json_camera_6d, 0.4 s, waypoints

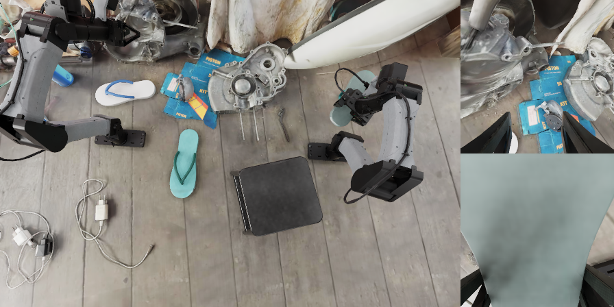R 424 -160 816, -16 -2 99, 78 62 14, 78. L -314 -382 693, 55 -36 76, 82 42 -39, 49. Camera 890, 0 -19 -98
{"right": {"position": [0.424, -0.160, 0.816], "rotation": [0.611, -0.788, 0.081, 0.776, 0.616, 0.136], "gripper": 0.078}, "left": {"position": [-0.314, -0.382, 0.693], "rotation": [0.180, -0.832, -0.524, 0.816, 0.424, -0.392], "gripper": 0.049}}

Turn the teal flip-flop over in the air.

{"right": {"position": [0.316, -0.166, 0.716], "rotation": [0.329, -0.930, 0.165, 0.763, 0.364, 0.534], "gripper": 0.038}, "left": {"position": [-0.166, -0.352, 0.703], "rotation": [0.166, -0.749, -0.641, 0.382, 0.648, -0.659], "gripper": 0.048}}
